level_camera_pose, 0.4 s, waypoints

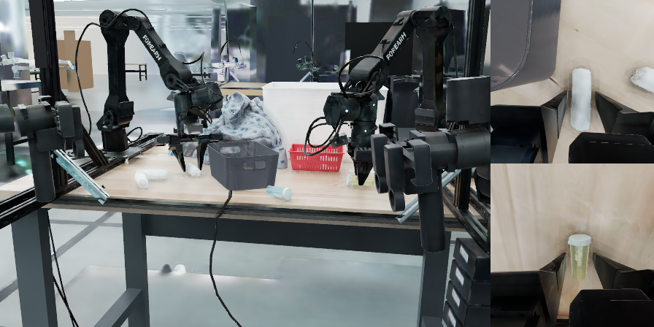R 282 296 1130, -1 100 0, 8 0 100, 38. L -142 297 1246, 13 94 -32, -93 0 -36, 39. Camera 316, 0 22 97, 100 0 0
R571574533499600500508500600038 L464574562513594468407500464039

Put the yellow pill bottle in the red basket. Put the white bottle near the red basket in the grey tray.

R571574533499600500508500600000 L464574562513594468407500463000
